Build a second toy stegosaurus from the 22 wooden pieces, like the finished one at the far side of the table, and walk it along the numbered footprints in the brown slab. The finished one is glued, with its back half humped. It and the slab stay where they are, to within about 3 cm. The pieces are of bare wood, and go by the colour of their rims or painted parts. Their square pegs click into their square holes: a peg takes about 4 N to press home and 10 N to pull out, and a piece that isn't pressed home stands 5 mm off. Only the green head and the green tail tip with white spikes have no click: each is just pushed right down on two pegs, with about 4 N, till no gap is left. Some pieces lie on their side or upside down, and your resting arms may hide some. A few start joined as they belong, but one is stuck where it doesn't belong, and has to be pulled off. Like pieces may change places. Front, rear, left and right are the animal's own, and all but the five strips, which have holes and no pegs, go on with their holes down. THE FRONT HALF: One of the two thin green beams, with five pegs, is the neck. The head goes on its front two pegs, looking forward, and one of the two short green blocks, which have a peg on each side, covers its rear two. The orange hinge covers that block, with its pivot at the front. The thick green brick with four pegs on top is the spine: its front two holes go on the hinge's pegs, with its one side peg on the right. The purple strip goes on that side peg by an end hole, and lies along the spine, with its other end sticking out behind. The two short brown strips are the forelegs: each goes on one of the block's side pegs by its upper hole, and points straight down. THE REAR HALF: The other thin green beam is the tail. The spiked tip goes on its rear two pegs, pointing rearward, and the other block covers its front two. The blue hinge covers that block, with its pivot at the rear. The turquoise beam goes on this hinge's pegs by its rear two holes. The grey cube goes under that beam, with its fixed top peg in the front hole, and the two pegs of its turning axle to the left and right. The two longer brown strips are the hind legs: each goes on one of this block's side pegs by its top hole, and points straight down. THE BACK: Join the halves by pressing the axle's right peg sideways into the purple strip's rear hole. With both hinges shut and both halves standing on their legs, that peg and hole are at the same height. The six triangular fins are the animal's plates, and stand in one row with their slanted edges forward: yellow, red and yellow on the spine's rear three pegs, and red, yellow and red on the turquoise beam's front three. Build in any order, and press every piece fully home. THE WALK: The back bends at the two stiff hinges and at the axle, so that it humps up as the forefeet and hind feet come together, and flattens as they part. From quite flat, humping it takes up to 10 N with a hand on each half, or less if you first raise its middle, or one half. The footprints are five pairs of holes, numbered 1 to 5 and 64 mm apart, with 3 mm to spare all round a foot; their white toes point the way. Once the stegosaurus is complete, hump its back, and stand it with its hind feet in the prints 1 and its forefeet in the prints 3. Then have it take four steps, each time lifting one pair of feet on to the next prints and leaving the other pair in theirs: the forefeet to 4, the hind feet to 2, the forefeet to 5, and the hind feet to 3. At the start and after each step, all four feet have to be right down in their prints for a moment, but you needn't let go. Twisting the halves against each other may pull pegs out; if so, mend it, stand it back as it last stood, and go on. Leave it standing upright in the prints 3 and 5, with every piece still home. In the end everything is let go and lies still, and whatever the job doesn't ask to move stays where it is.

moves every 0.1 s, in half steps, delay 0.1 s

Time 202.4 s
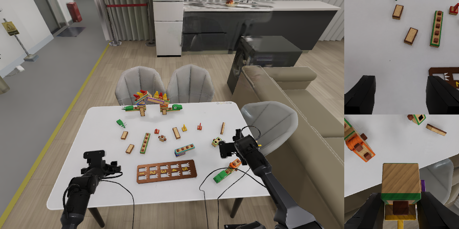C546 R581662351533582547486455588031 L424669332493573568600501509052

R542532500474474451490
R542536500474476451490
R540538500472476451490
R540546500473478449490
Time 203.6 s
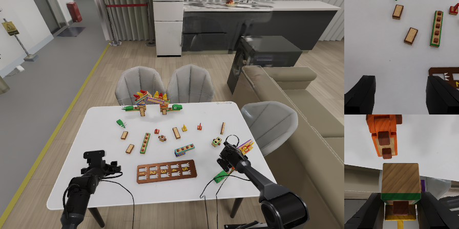C546 R588687355553575540446494584031 L424669332493573568600501509052

R525520479491500480490
R525516479493500482490
R525512481493500480490
R525510481493502480490
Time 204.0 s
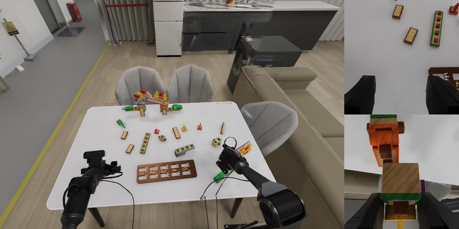C546 R588691354553575540446494584031 L424669332493573568600501509052

R525504481493502480490
R525504481493502482490
R525504481493502482490
R525504479493502480490
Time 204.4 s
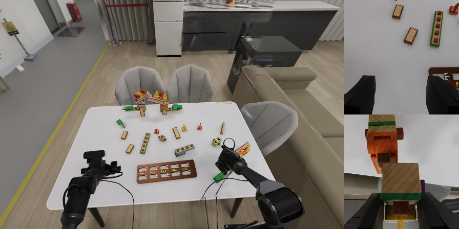C546 R587694355553575540446493584031 L424669332493573568600501509052

R527498479493502480490
R529494479493502480490
R529490479493502480490
R529490479493502480490
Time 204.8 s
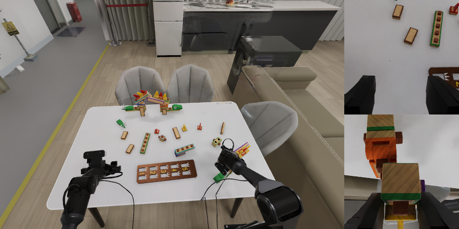C546 R587695355553575540445493583031 L424669332493573568600501509052

R529492477493502480490
R531490478493502480490
R527490479493504482490
R523490483495506488490
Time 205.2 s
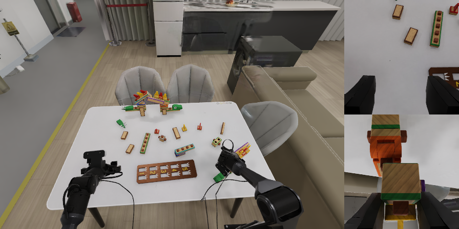C546 R588695354556573540444498583031 L424669332493573568600501509052

R515492489496504492490
R508494492
R506496496
R502498498
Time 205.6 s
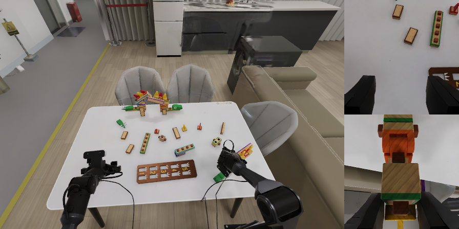C546 R590694352559571538446501584031 L424669332493573568600501509052

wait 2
R502500500
R502502498
R502504498
R502506500
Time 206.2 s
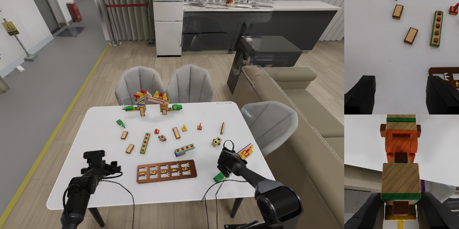C546 R590694352560571537445502584031 L424669332493573568600501509052

R502504502
R500504504
R500506504
R500508504
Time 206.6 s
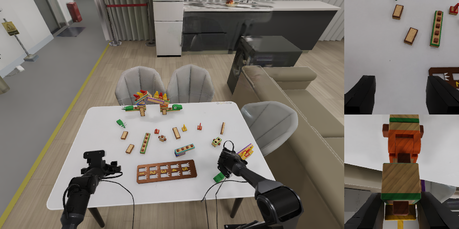C546 R591694352560571537445503583031 L424669332493573568600501509052

R500508502
R500510502
R498512504500502504490
R498514504
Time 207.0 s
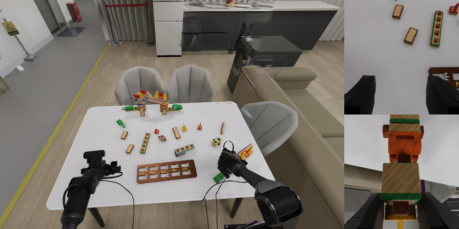C546 R591695352560571538445502583031 L424669332493573568600501509052

R498514504
R498514504
R500512504
R500512502
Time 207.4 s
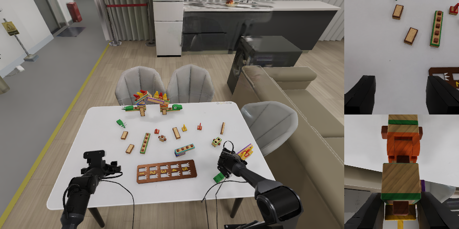C546 R591695352559571538445502583031 L424669332493573568600501509052

R500512502
R500508502
R498508502
R498508500
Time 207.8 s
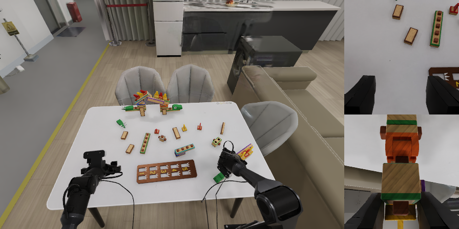C546 R591695352559571538445501584031 L424669332493573568600501509052

R500506500
R500506500
hold
hold
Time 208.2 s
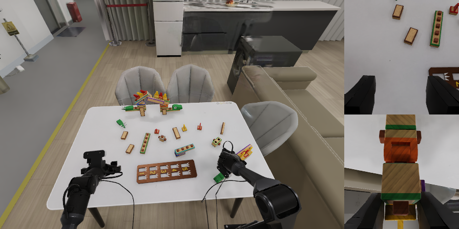C546 R590697352559572537445502584031 L424669332493573568600501509052

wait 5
R496514496498500504490
R492532494496500506490
R485548489494498510490
R479564485489496513490
R475568485487494511490
R471570483488494509490
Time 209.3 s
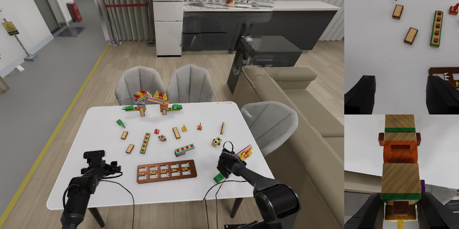C546 R591698352558572537445501584031 L424669332493573568600501509052

R473564483490496509490
R475562483490496509490
R479560481485498513490
R483558481481498517490
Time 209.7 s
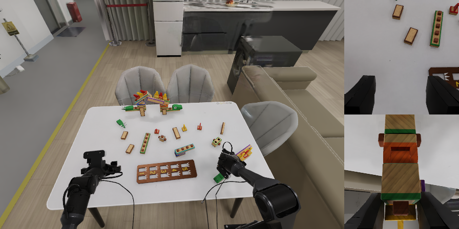C546 R590698352559571538445500584031 L424669332493573568600501509052

R483558481481498517490
R483558483481498515490
R489534487492498506490
R494510496500498498490
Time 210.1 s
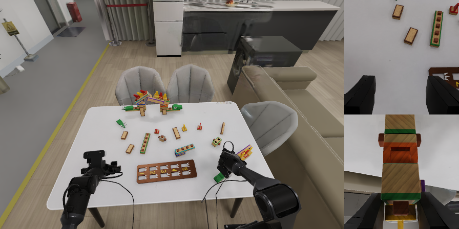C546 R591698353558573537445501584031 L424669332493573568600501509052

R496500496500500496490
R496490500502498496490
R498490500
R498492500
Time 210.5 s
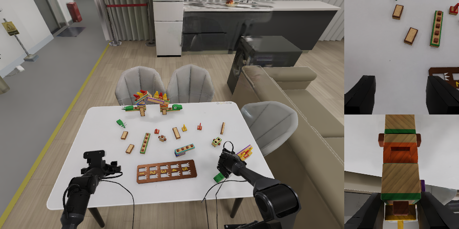C546 R591698352558572537446500584031 L424669332493573568600501509052

R496494500
R496494500
R498492500
R498494500
R500494500
R500494500
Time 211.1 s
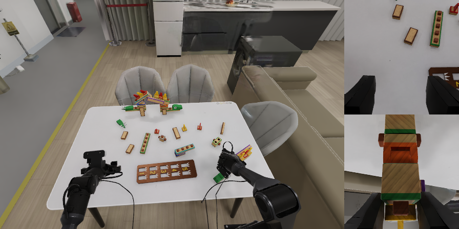C546 R590698352558572537445501584031 L424669332493573568600501509052

R502494500
R502496500
R502496502
hold
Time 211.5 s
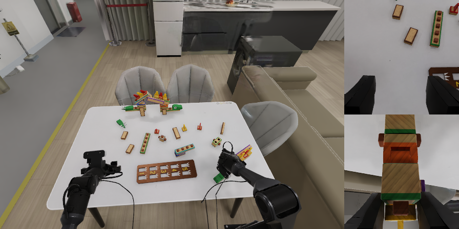C546 R590697352559572538445501583031 L424669332493573568600501509052

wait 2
R500502500
R500508498
R500508498500502500531
R498508498500502502531
R492500498500502502524 L507484526494502500500
R486496495500502504506 L511468551490506499500
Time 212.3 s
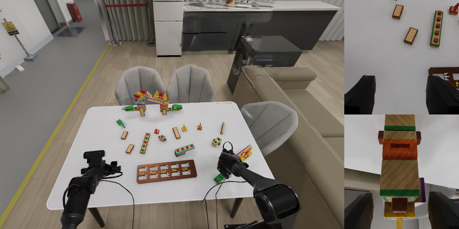C546 R591697352559571538445502583059 L424669332493574567600501509052

R488498495 L510470545492504500500
R484496491 L513484555490506499509
R479494489 L519496565488506499509
R475488487 L522498581484508499505
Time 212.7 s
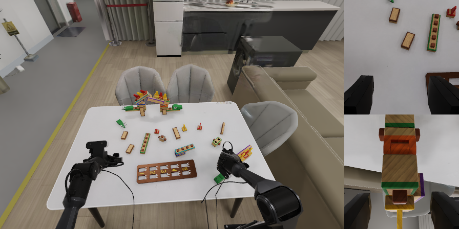C546 R589695351560570539445501583060 L426666342496578563600501506060

R480494491 L517496559490506499500
R486502493 L517502555490506499500
R492508498 L521506561488506499500
R492510500 L526510573486508499500
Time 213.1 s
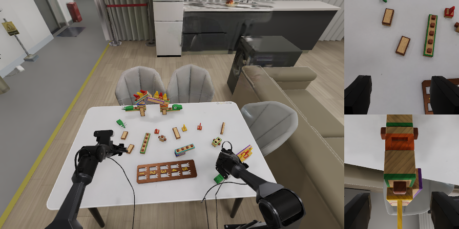C546 R588693350560570538445501584060 L428667353498582557600500503060

R492510500 L521506551490506499500
R492510500 L524510547492504500500
R494510500 L528512549492506500500
R494508502 L533518562490506499500
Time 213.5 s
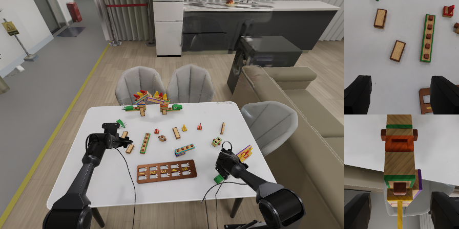C546 R587693350559571538446501584060 L432672364500586551600500500060

R496506502 L524510541492504500500
R496506502 L526512537492504500500
R498506502 L528514539492506502500
R498504502 L534520550490506501500
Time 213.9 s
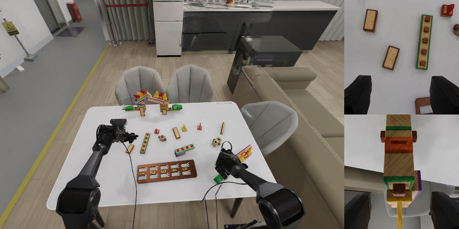C546 R587693350559572538446501584060 L436679374502589545600500497060

L526510531494504502500
L527512527494504502500
L529514529494504502500
L534522540492506502500
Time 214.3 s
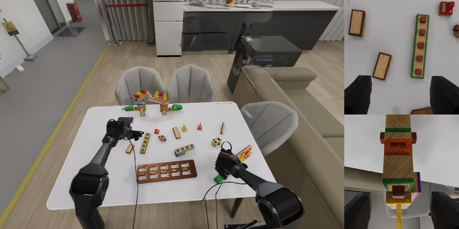C546 R587694350559572538446501584060 L440687382503592539600500494060

L525506523494504502500
L525508517494504502500
L527510519496504502500
L533518526494504502500
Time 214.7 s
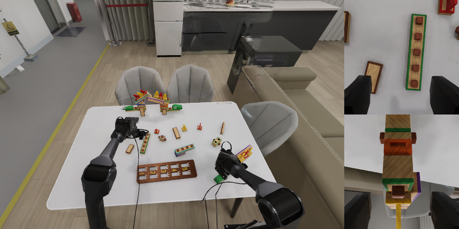C546 R587694350559572538445501584060 L445697388503594533600500492060

L533522522494504502500
L529514515494504502500
L524500509496504502500
L518488505
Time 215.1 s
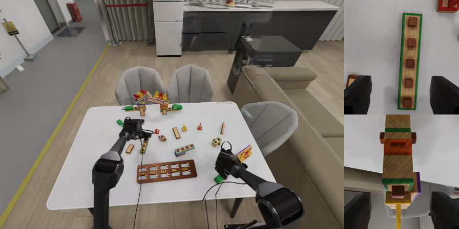C546 R587694350559572538445501584060 L449709393503596527599499490060

L516480501500502502500
L514474501
L512468501502502500500
L508458496
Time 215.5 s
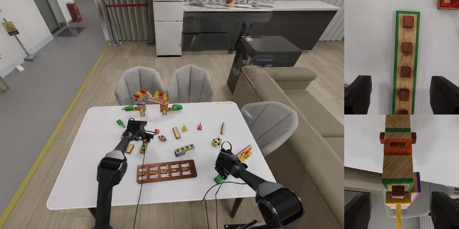C546 R587694350559572538445501584060 L451715394503597525599500489060

L506454494
L506454494
L508458496
L508460496504502502500
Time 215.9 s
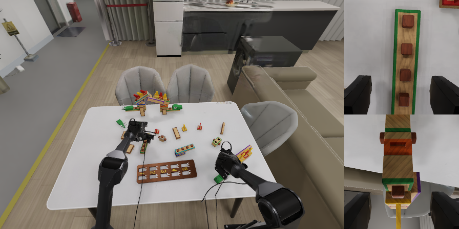C546 R587694350559572538445501584060 L451717394503597524599500489060

L508456498
L508450498506502500500
L506444498506502500500
L504440498508500500500
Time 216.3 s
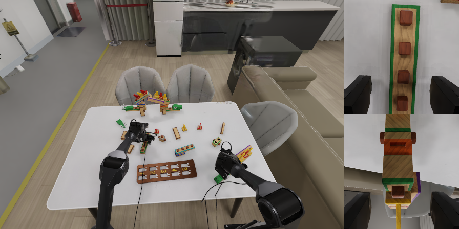C546 R587694350559572538445501584060 L452719394503597523599500488060

L504440498508500500500
L504440496506500500500
L504440496506500500500
L504446496506502500500
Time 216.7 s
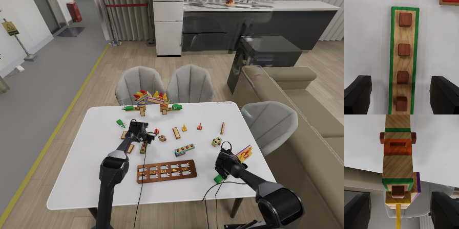C546 R587694350559572538445501584060 L452717394503597524599500488060

L502458498
L500476498
L498494498
hold
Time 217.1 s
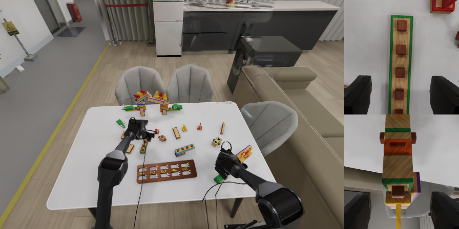C546 R587694350559572538445501584060 L453711394503597526599500488060

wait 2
L500516500
L498530500
L500540504
L499544510
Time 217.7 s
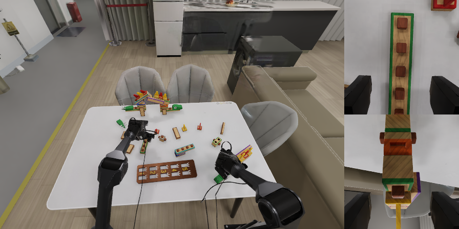C546 R587694350559572538445501584060 L452713394503597525599500488060

L499536510
L500536508
L500532508
L500532508
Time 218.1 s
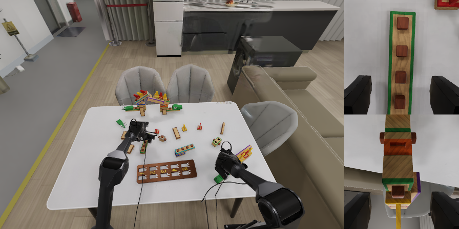C546 R587694350559572538445501584060 L453717395503597526599500488060

L500532508
L500530508
L499530510
L499528510
